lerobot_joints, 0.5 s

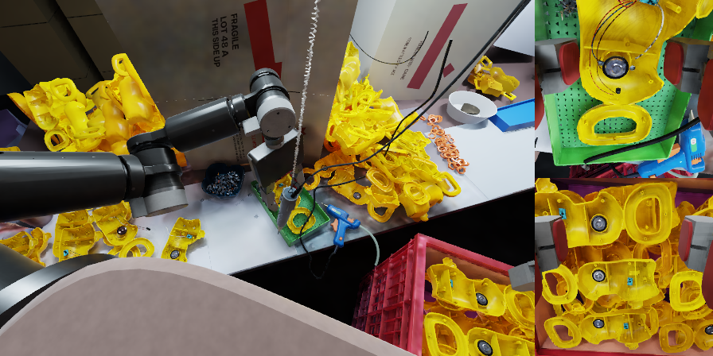R joints -26 71 -117 112 78 -146 -110, 339 -422 229, 0 1 -100, 0 -100 -1, 106. L joints -140 -110 142 -60 -30 96 -115, 463 129 34, 6 -13 -99, 82 -55 12, 73. Torso joints 29. Base. Head 22 54. Camera 72 29 691, 55 23 -81, 37 -93 -1
{"right_j1.pos": -26.1, "right_j2.pos": 70.8, "right_j3.pos": -117.3, "right_j4.pos": 111.9, "right_j5.pos": 78.2, "right_j6.pos": -146.1, "right_j7.pos": -109.7, "right_grip.pos": 100, "left_j1.pos": -139.8, "left_j2.pos": -109.6, "left_j3.pos": 141.7, "left_j4.pos": -60.0, "left_j5.pos": -29.7, "left_j6.pos": 96.5, "left_j7.pos": -114.5, "left_grip.pos": 68, "t1.pos": 29.0, "forward.pos": 0.0, "left.pos": 0.0, "turn_left.pos": 0.0, "pan.pos": 22.0, "tilt.pos": 54.0}

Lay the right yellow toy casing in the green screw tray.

{"right_j1.pos": -26.1, "right_j2.pos": 70.8, "right_j3.pos": -117.3, "right_j4.pos": 111.9, "right_j5.pos": 78.2, "right_j6.pos": -146.1, "right_j7.pos": -109.7, "right_grip.pos": 100, "left_j1.pos": -141.1, "left_j2.pos": -109.2, "left_j3.pos": 141.7, "left_j4.pos": -61.4, "left_j5.pos": -30.9, "left_j6.pos": 98.4, "left_j7.pos": -115.0, "left_grip.pos": 78, "t1.pos": 29.0, "forward.pos": -0.2, "left.pos": 0.0, "turn_left.pos": 0.0, "pan.pos": 21.9, "tilt.pos": 54.0}
